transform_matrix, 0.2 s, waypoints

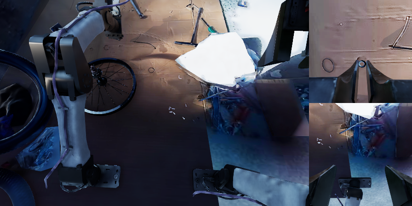R 274 -276 312, 49 0 -87, -2 -100 -2, 87. L 626 213 59, 69 2 -72, 1 -100 -2, 13. Camera 59 0 559, 39 3 -92, 4 -100 -1
right matrix: 0.874 -0.022 0.486 0.274 -0.028 -1.000 0.004 -0.276 0.486 -0.017 -0.874 0.312; gripper: 0.087
left matrix: 0.722 0.012 0.692 0.626 -0.005 -1.000 0.022 0.213 0.692 -0.020 -0.721 0.059; gripper: 0.013

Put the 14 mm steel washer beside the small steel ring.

right matrix: 0.873 -0.022 0.486 0.274 -0.028 -1.000 0.005 -0.276 0.486 -0.017 -0.874 0.312
left matrix: 0.744 -0.021 0.668 0.627 -0.016 -1.000 -0.013 0.215 0.669 -0.001 -0.744 0.035; gripper: 0.000
